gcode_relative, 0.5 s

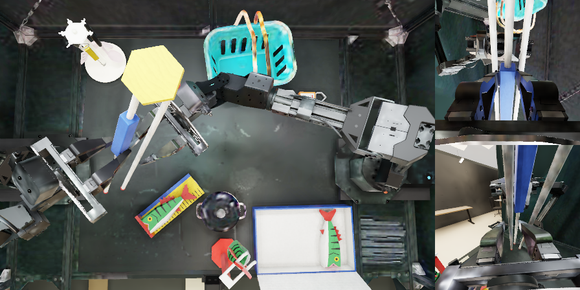R 37 135 350, -64 75 17, 77 64 4, 30. L 37 164 397, 60 -72 -35, 77 64 -2, 20. Camera -1 3 888, 9 -1 -100, 0 -100 1

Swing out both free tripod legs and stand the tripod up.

T1 G91 G1 X0.2 Y0.8 Z0.0 A0.0 B0.0 C0.0 S30.3
T2 G91 G1 X-0.5 Y0.2 Z-2.1 A0.2 B-0.1 C-0.1 S0.0
